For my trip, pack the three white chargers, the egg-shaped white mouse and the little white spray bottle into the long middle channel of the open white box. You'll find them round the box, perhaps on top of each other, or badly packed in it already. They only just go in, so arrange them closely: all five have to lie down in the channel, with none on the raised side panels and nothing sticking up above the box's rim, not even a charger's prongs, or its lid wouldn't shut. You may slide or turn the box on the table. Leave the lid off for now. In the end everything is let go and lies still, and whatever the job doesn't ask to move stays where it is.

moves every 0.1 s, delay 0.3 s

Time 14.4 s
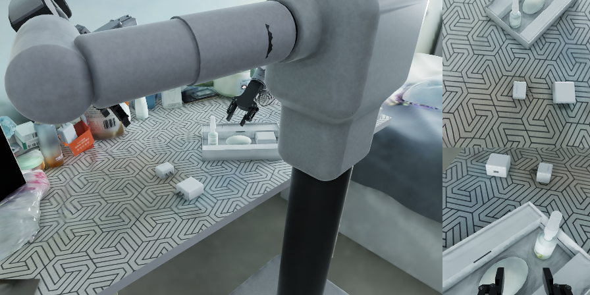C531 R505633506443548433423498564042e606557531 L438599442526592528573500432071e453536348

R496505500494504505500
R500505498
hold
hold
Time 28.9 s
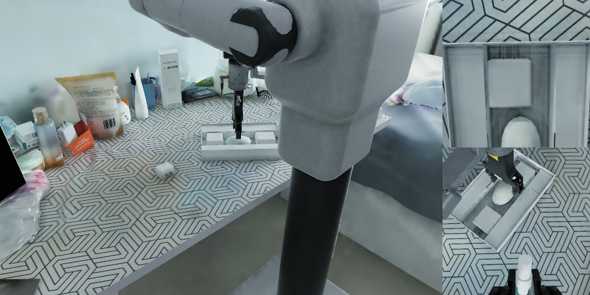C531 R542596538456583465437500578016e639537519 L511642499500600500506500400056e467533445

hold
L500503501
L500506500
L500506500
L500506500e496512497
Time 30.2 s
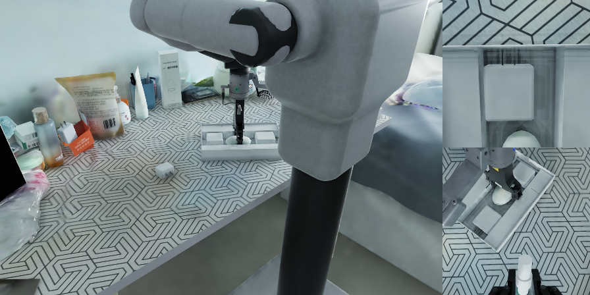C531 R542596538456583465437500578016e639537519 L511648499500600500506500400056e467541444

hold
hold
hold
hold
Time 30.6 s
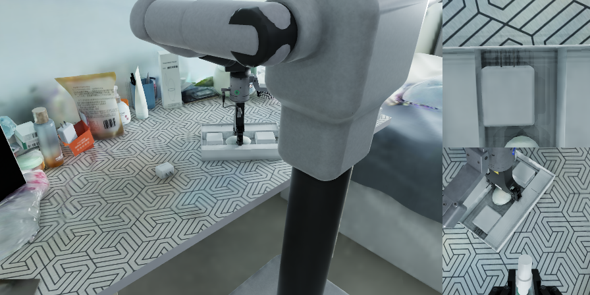C531 R542596538456583465437500578016e639537519 L511649499500600500505500400056e466544444

L499500500500500500481
L499500500500500500481
L499500500500500500487
L500500500500500500487
L500500500500500500487
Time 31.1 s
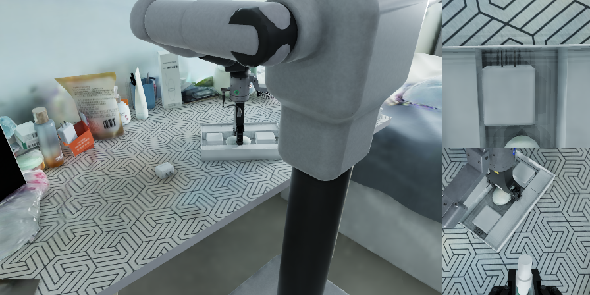C531 R542596538456583465437500578016e639537519 L511649499500600500506500400051e466544443

hold
L500490500
L500480500
L499473501501505500490
L499472501501511500490e493484495
L498481502501521500490e496486497
L500490502501528499490
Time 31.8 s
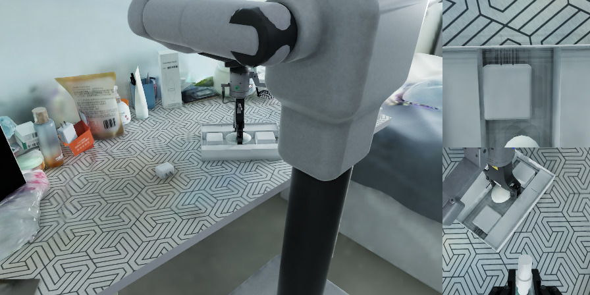C531 R542596538456583465437500578016e639537519 L511644499500600499503499400051e465541443

L497495500500531501490
L497496500500532501490
L497497501500532501490
L497498500500531501490
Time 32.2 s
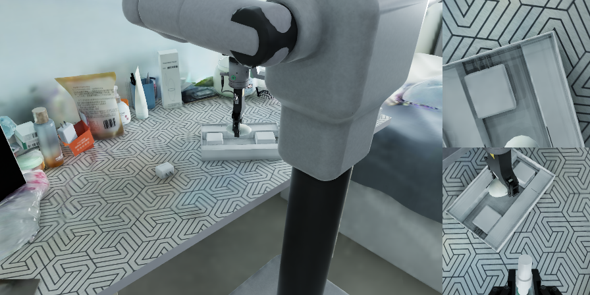C531 R542596538456583465437500578016e639537519 L511638499501600500466500406051e464535442

L497499500500531501490e500499500
L497499501501531500490e499502500
L500501500500531499490
L499501500500531500490
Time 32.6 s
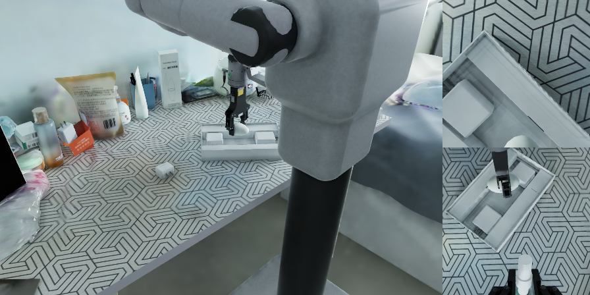C531 R542596538456583465437500578016e639537519 L510638499499600500426499432051e465532443

L498501500500530500490
L498502500500529500490e498512498
L498502500500521500490e496516497
L503502499500514498490
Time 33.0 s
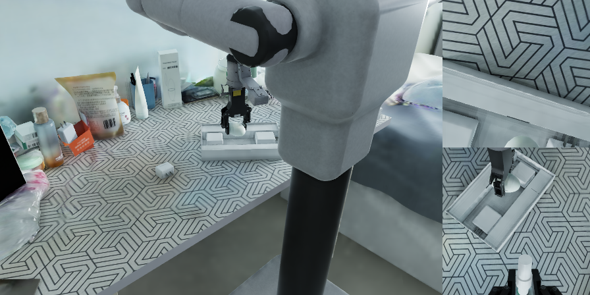C531 R542596538456583465437500578016e639537519 L509638499500600500404501472051e466533443

L503501500500507499490
hold
L502500500
L502500500
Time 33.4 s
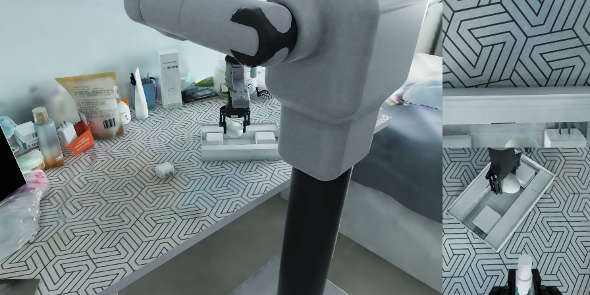C531 R542596538456583465437500578016e639537519 L508639499500600501400500495051e465536443

L502500500
L502500500
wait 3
L501503500
L501506500
L501506500
L500506500e498514497
L499507500e497517496
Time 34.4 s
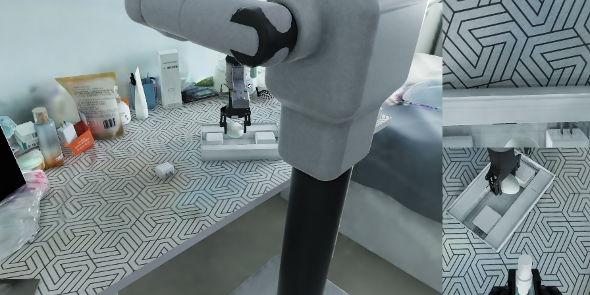C531 R542596538456583465437500578016e639537519 L509640499501600500400501495051e465537443

L500508499
L499507500
L498507501
L499507500e499513497
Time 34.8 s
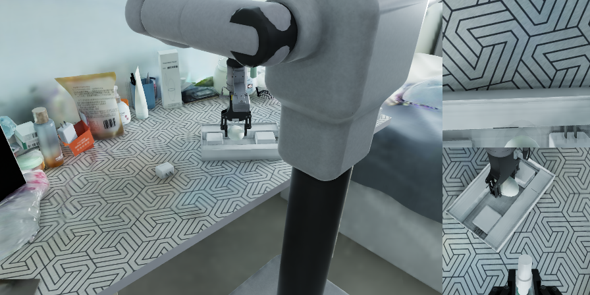C531 R542596538456583465437500578016e639537519 L509642499500600500400500495051e465541443

L499507499e498515496
L500508499
L499507500
L499507500
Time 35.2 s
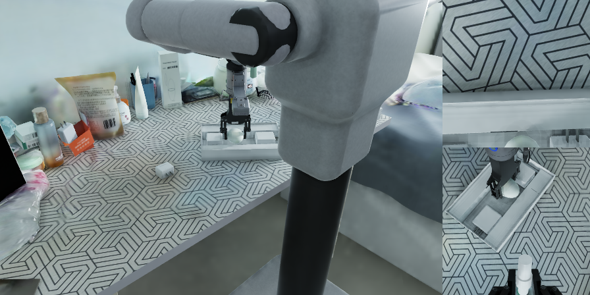C531 R542596538456583465437500578017e639537519 L509645499500600500400500495051e465545442

L499507500
L499507500e500513497
L496505500e498512495
L494503499
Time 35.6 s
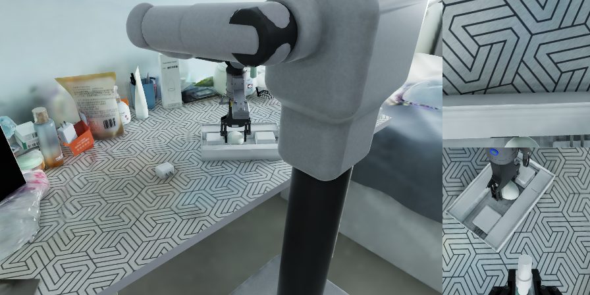C531 R542596538456583465437500578017e639537519 L509648499500600500400500495051e465548441

L492501500
L492501500
L491501500
L491500500
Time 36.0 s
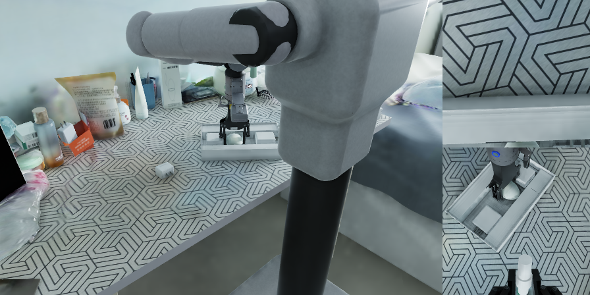C531 R542596538456583465437500578017e639537519 L508649499501600500400501495051e464550440

L494500500500500501514
L497499501500500501507
L497499501e498504497
L497499501e498504497
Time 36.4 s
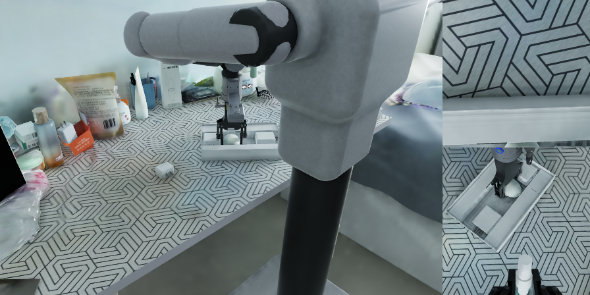C531 R542596538456583465437500578017e639537519 L506649499501600500400501495053e464551440

L498501500
L498501500
L497500500
L498500500
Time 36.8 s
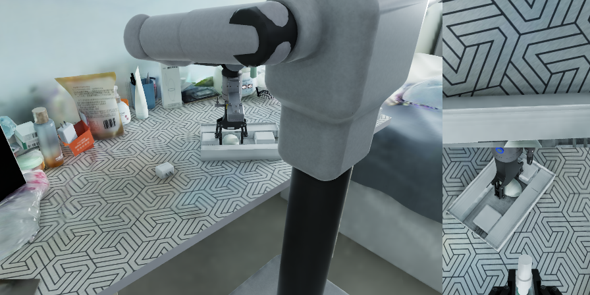C531 R542596538456583465437500578017e639537519 L506649499500600500400500496058e464551439

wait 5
L500490500
L500480500
L493470497500495499500
L487466492500491499500
L467473482499484500500
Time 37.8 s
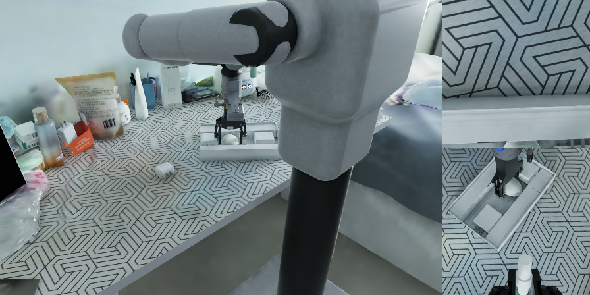C531 R542596538456583465437500578017e639537519 L505644498500600499400500494058e461548437

L454482472497478499500e472471467
L444490465497478499500e471473460
L442492464498481500500
L444495463497482499500
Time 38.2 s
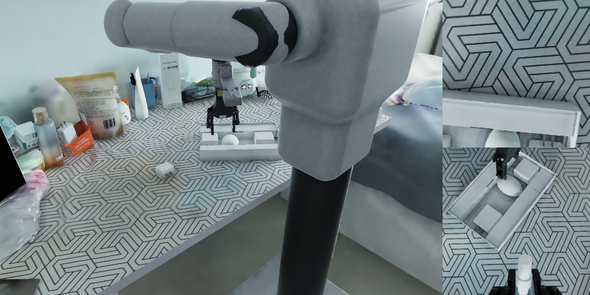C531 R542596538456583465437500578017e639537519 L494636491502600497404501473058e454541429

L445497463497482499500
L448498465498483499500
L452499467498484498500e491489462
L466499477499488498500e495489475
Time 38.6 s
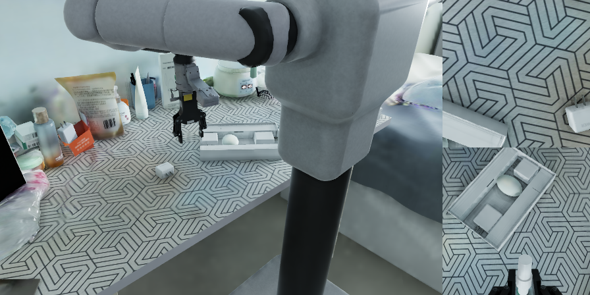C531 R542596538456583465437500578017e639537519 L468634474504600494416500446058e444534411

L474498485499492500500
L489498493500496499500
L497499498
L502499501
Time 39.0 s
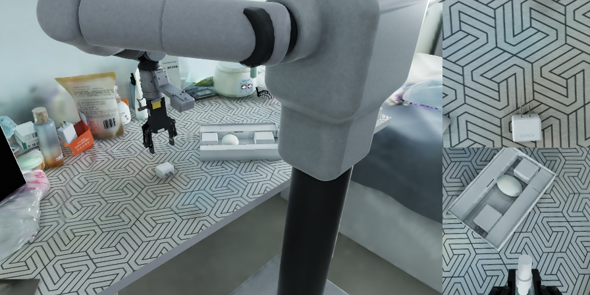C531 R542596538456583465437500578017e639537519 L455634465506600492425500434058e442532401

L502499501
L502499501
L502500501
hold
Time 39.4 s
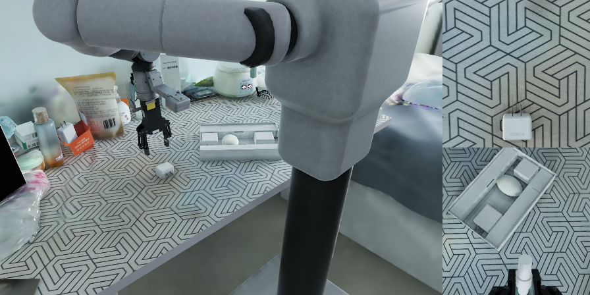C531 R542596538456583465437500578017e639537519 L455633465507600493425500433058e441532399

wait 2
L505505495
L510511490
L509521489
L507528491499501500500
L505526493
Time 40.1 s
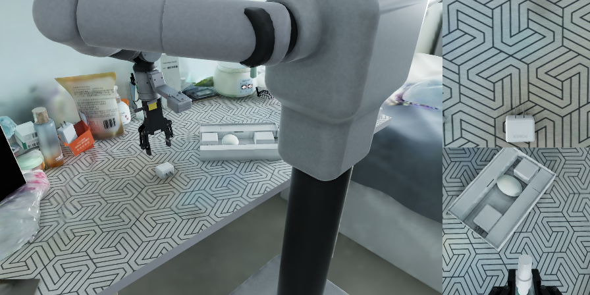C531 R542596538456583465437500578017e639537519 L457635464507600493425501434058e441533399

L503521496
L501517498
L500516498
L500510498500500500470
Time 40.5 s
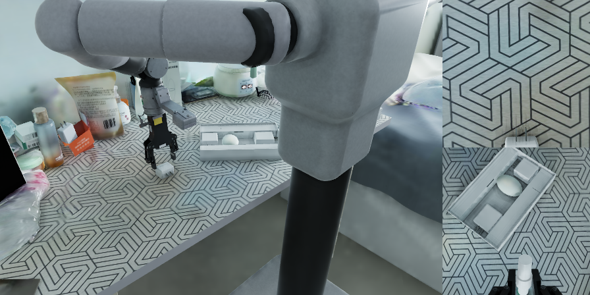C531 R542596538456583465437500578017e639537519 L459644462507600493424500434058e441537399

L500504499500500500470
L499501500500499500480
L499501500500499500487
L499501499500500500487
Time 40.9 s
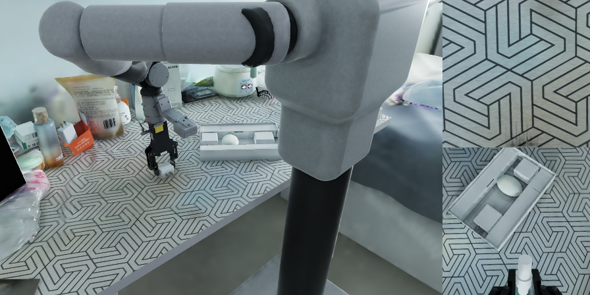C531 R542596538456583465437500578017e639537519 L459648461507599493424500435042e441539400

L499501499500500500487
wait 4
L501490500
L502480501500498501490
L517471514500487501490
L532469526501477500490
L547476535501476500490
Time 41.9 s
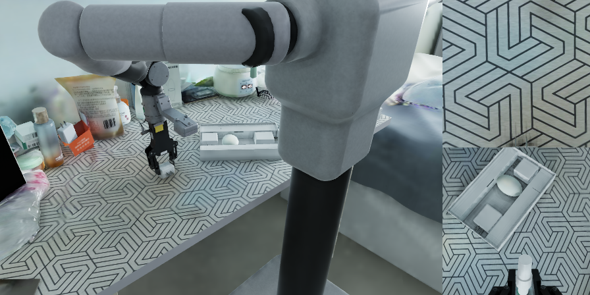C531 R542596538456583465437500578017e639537519 L460645461507599492426500433042e442538401

L553484538501477500490
L559491540500479500490
L560496539500480500490e518503549
L561500540500481500490e522505550
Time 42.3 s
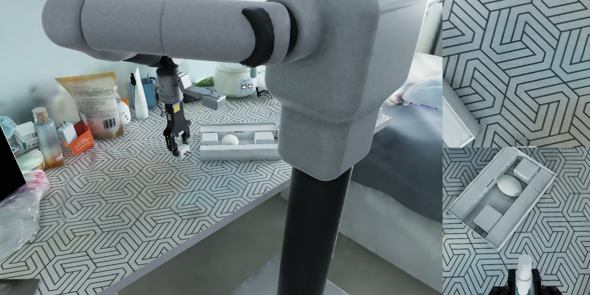C531 R542596538456583465437500578017e639537519 L478636475509600496459500409042e444536410

L558501539500482500490
L557503537501483499490
L554504535501483499490
L541504525500488499490
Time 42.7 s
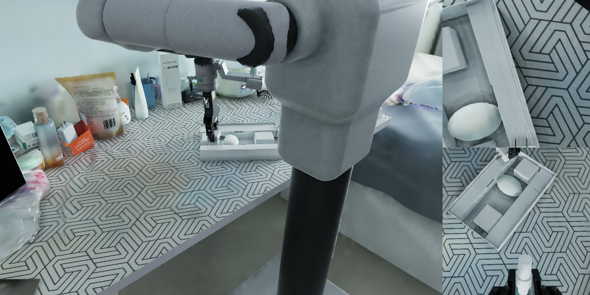C531 R542596538456583465437500578017e639537519 L501636491509600499488500401042e453540427

L530502518500492499490
L514501509500496500490
L507500503
hold
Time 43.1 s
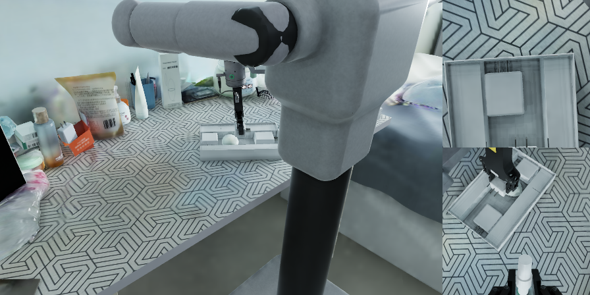C531 R542596538456583465437500578017e639537519 L514637500510600501504500400042e460544437

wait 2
L501502500
L501505500
L500505499
L500506499
L500507500
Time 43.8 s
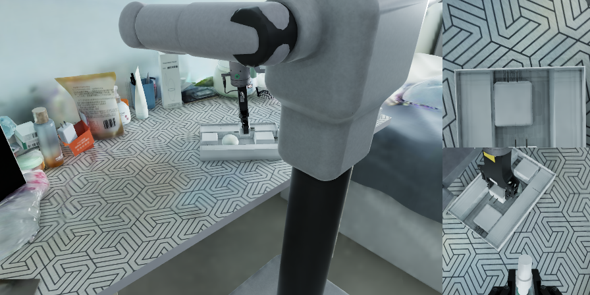C531 R542596538456583465437500578017e639537519 L516638501510599501505500400042e462546439

L500506500
L501506500
L501507500
L501506500
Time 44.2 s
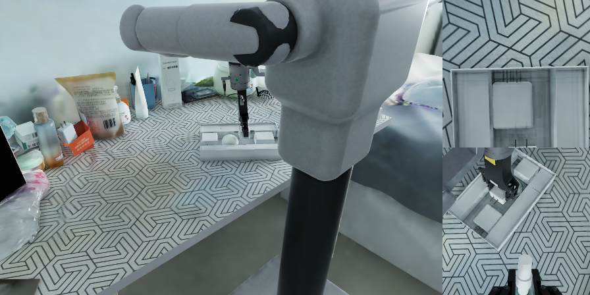C531 R542596538456583465437500578017e639537519 L516640500510599501505500400042e462547439

L500506500
L500507500
L500506500
L501506500
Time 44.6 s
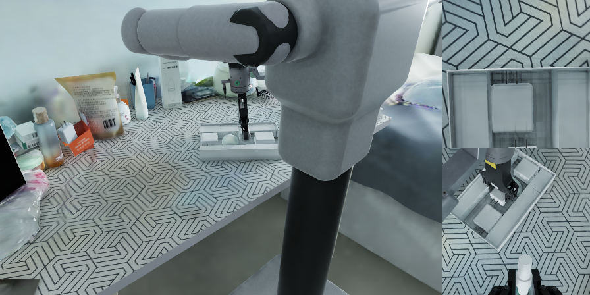C531 R542596538456583465437500578017e639537519 L516643501510599501505500400042e463549439

L500507500
L501506499
L500506500
L500506501
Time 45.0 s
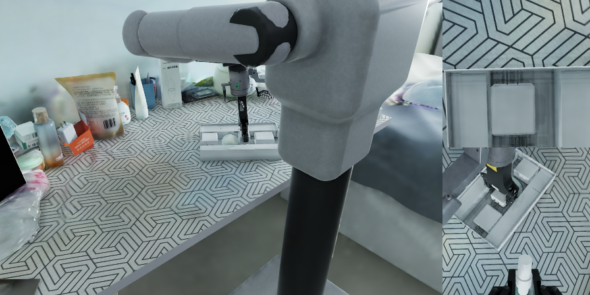C531 R542596538456583465437500578017e639537519 L516645500510599501505500400042e463550439

L500504500500500500514
L501501500500500500507
hold
hold
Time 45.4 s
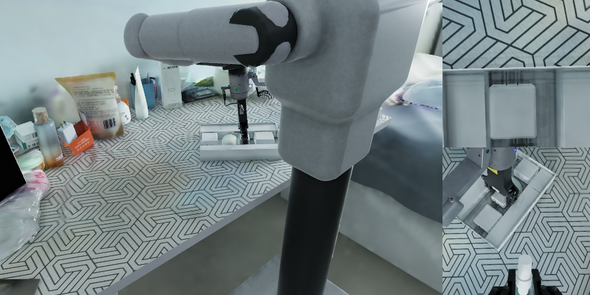C531 R542596538456583465437500578017e639537519 L516647500510599501505500400043e464551439

L500499500506500500500
L500498500511500500500
L500497496515500500500
L501495496517500501500
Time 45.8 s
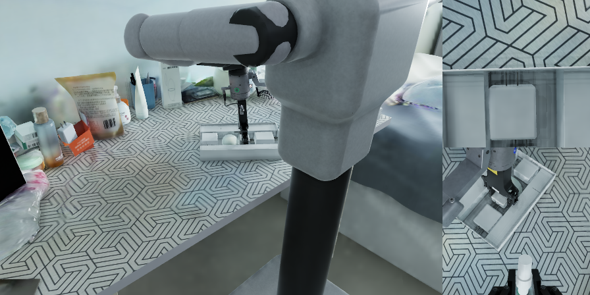C531 R542596538456583465437500578017e639537519 L516647501510599507505506400049e461552436

L502496495513500500500
L502497496510501499500
L500499501506500500500
L499501503
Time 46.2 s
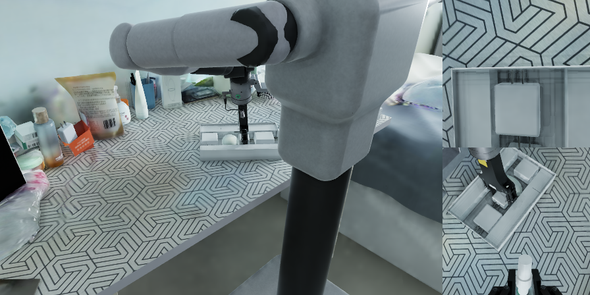C531 R542596538456583465437500578017e639537519 L516646501509596526505526404048e457554431

L500500506
L500500507
L500499507
L500499506
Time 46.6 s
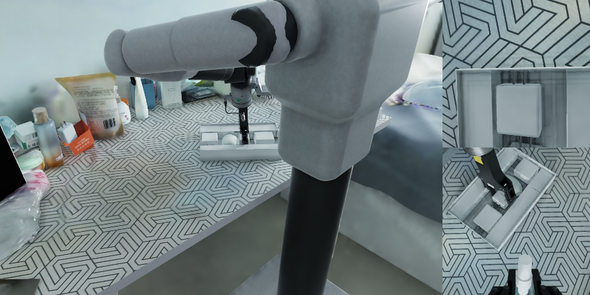C531 R542596538456583465437500578017e639537519 L516646503508595531505531405048e456555428

L501497503
L501494501
L500495500
L499497501
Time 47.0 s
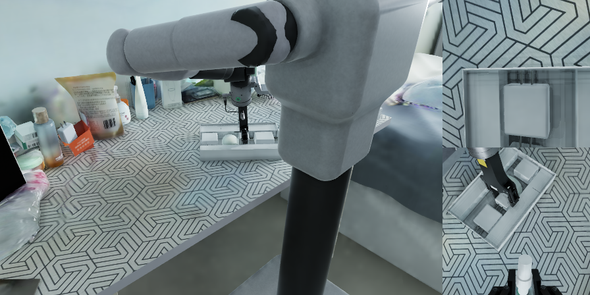C531 R542596538456583465437500578017e639537519 L516645504508595531505531405048e456555429

hold
hold
L498489499
L497478499499499499500
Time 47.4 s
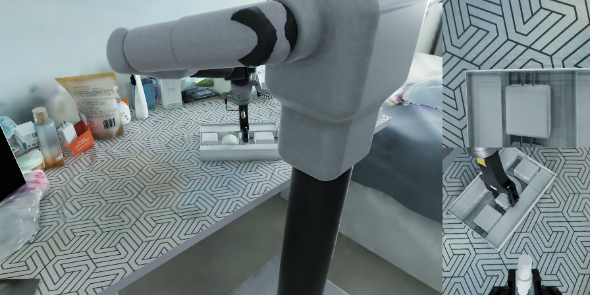C531 R542596538456583465437500578017e639537519 L516644504509595531505531405048e455554429

L486468491498494497500
L474463483497489496500
R497507492500496499490 L463462474496486494500
R495513484501493499490 L458462470496486493500
R494518477503481497490 L452464466497486494500
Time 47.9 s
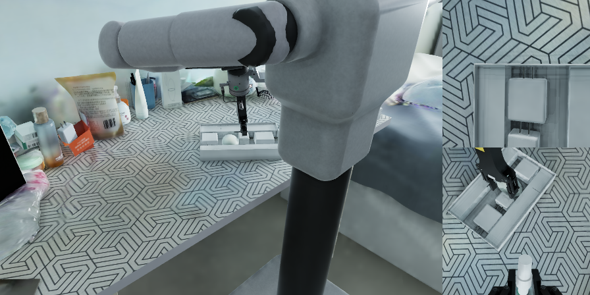C531 R542596538456583465437500578017e638538520 L511634499510596528514526405048e451549422

R495519477504472496490 L451465465497487494500
R492517479505468496490 L450468463498487494500
R493514483507468496490 L448469464499488495500e495489433
R494511486508467497490 L448472462498488495500
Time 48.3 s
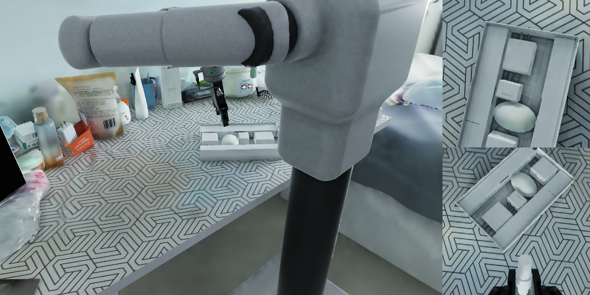C531 R540602531469585458420500560017e633536523 L494620485515596524534517408048e443543401

R494511486508467498490 L448474462499488494500
R495514485508467498490 L448477461499488494500
R494514483508467499490 L446478461499488495500
R495515481507467500490 L445481461500488495500
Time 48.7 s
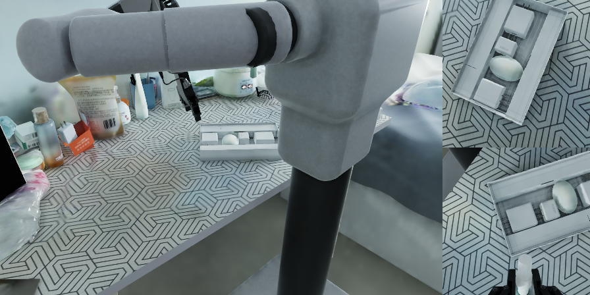C531 R538609524492590457402500517017e618531530 L475609470520595523549511414048e442538376

R495516480506467501490e466487505 L445483460500487494500
R494516479506467502490e467485503 L448487461500487494500
R495515481507467502490 L450490464500488495500
R494515480506467503490 L463494473500491496500
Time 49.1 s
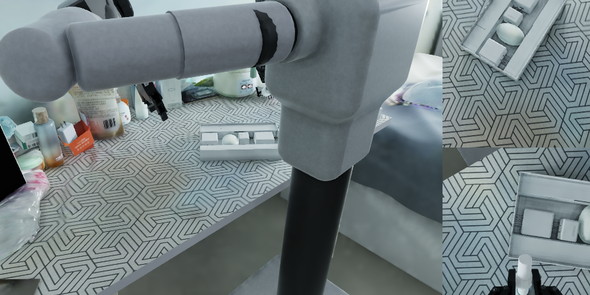C531 R536616516511595470406499465017e604526534 L451601451525594525565504424048e449536356

R495516478505467504490 L474497482500494497500
R494517477504467505490e474493499 L488499491500497498500
R494517476503467505490e474493498 L495499497
R496516479504467505490
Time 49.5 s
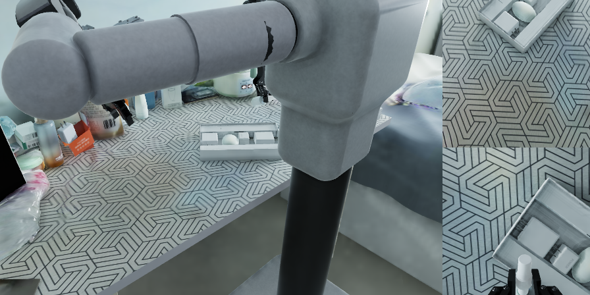C531 R533621510516598484429500430017e594524534 L439599442527592528572500431048e453535348

R495517477502467505490
R496518475501468505490
R495518474500469506490
R497514478499477504490
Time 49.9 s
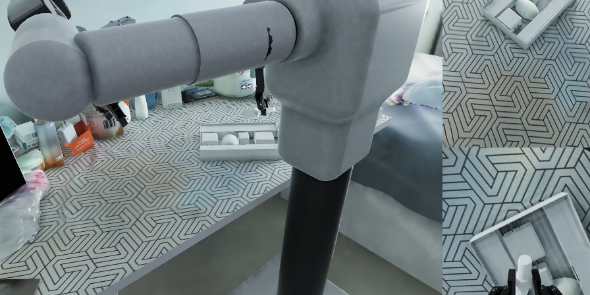C531 R530628503512599497469501405017e586525534 L438599441527592528573500432048e453535348

R499510483499484502490
R500505492499492501490
R501502495
hold
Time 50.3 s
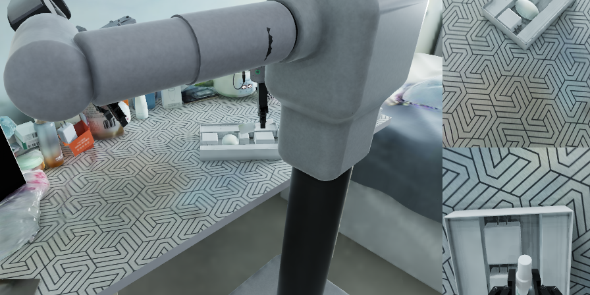C531 R528633496505600501503501400017e583531534 L438599441527592528573500432048e453535348

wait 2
R500503499
R501506499
R501505499
R500506500
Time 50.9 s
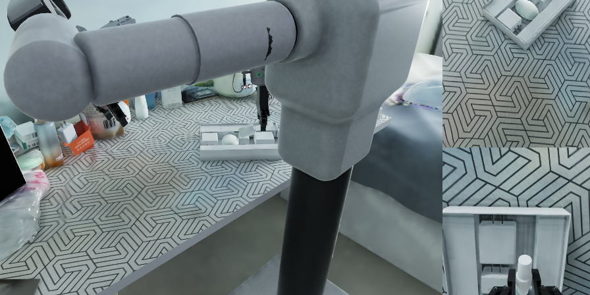C531 R528634495505600500505500400017e582533534 L438599441527592528573500432048e453535348

R500507501e494496499
R500506500e494494499
R500505502
R499507501
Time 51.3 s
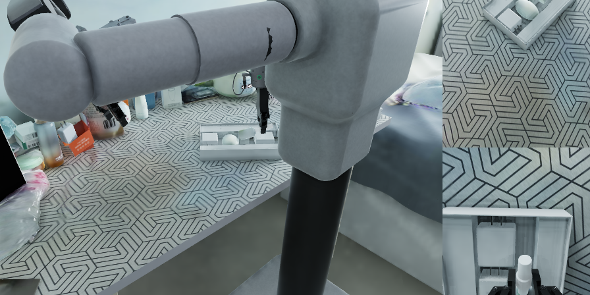C531 R529637494505600500505499400017e581533534 L438599441527592528573500432048e453535348

R500507500
R501507500
R500507500e495498499
R501506500e494496499
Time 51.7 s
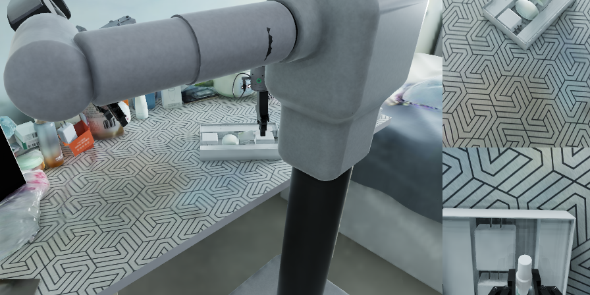C531 R528639494505600500505500400017e580533534 L438599441527592528573500432048e453535348

R500505502
R499507502
R500506500
R501506499
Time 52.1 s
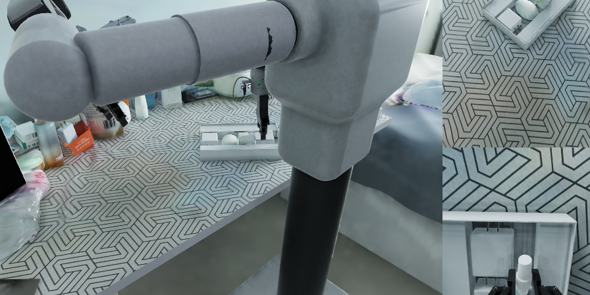C531 R528641494505600500505500400017e579533534 L438599441527592528573500432048e453535348

R500507500
R500505500500500500514
R501502500500500500512e496495499
R500500500500500500509e496494499
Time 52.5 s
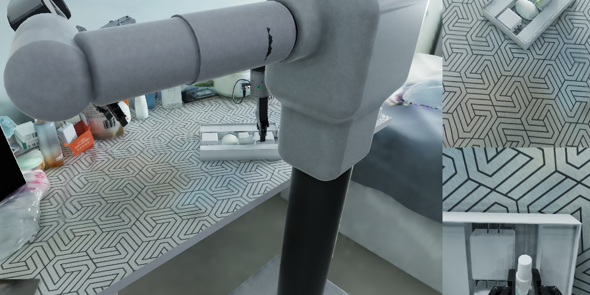C531 R528644494505600500505500400017e578534534 L438599441527592528573500432048e453535348

hold
hold
hold
hold
